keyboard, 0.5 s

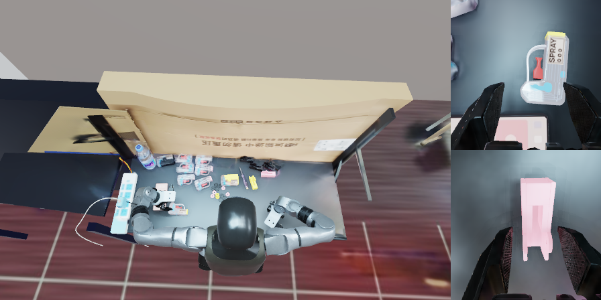R 246 1127 238, -6 100 0, -84 -5 54, 40. L -237 1085 274, 48 88 0, 0 0 -100, 54. Camera 1152, 1 89 46, 100 -1 0

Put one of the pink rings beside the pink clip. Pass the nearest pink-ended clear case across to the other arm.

R> r5 L> d14 r1 w14 q2 j1 x2
